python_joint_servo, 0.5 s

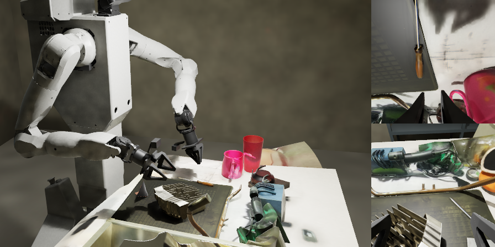R joints 30 -4 -2 126 -5 -27 -1, 447 -247 199, 93 0 -36, 0 -100 1, 89. L joints 52 47 -92 -112 -65 -14 66, 461 87 104, 36 -3 -93, 9 100 0, 18. Camera 997 -1600 931, -31 88 -34, 94 34 0
right.servo_j([0.532, -0.078, -0.036, 2.202, -0.079, -0.471, -0.009])
right.gripper.move(0.089)
left.servo_j([0.908, 0.813, -1.604, -1.960, -1.130, -0.252, 1.151])
left.gripper.move(0.018)

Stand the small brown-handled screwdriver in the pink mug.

right.servo_j([0.528, -0.077, -0.034, 2.204, -0.078, -0.477, -0.011])
left.servo_j([0.798, 0.769, -1.589, -1.922, -1.243, -0.264, 1.122])
left.gripper.move(0.022)
